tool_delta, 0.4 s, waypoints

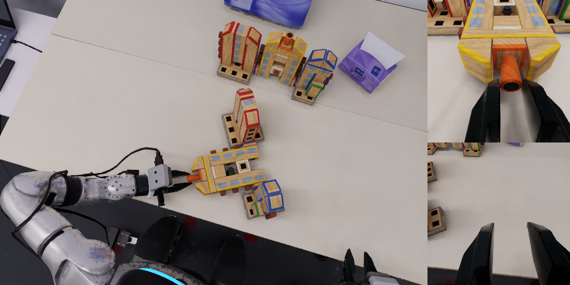R 297 714 -30, 16 43 89, 98 2 -19, 30. L -67 812 148, 89 42 19, 20 0 -98, 18. Camera 857, 0 96 29, 100 0 0

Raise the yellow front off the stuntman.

R500500500500500500501 L655496519501516499497
